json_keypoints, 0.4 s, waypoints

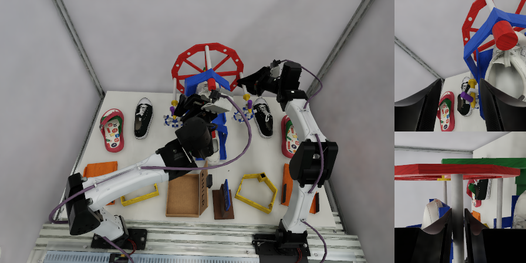R 554 -142 311, 61 76 -22, 1 -29 -96, 14. L 332 54 435, 99 10 10, 14 -83 -53, 51. Camera -127 33 931, 57 0 -82, 3 -100 3
{"right": {"points": [480.7, -233.1, 337.5, 554.0, -137.2, 327.3, 554.5, -147.0, 294.7]}, "left": {"points": [213.0, 41.9, 423.4, 336.7, 24.6, 416.4, 326.8, 83.6, 454.1]}}

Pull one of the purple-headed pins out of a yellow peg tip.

{"right": {"points": [482.1, -235.8, 295.4, 553.7, -139.0, 295.0, 553.3, -140.8, 275.1]}, "left": {"points": [218.2, 79.1, 379.6, 340.7, 58.6, 365.8, 334.6, 122.8, 392.7]}}
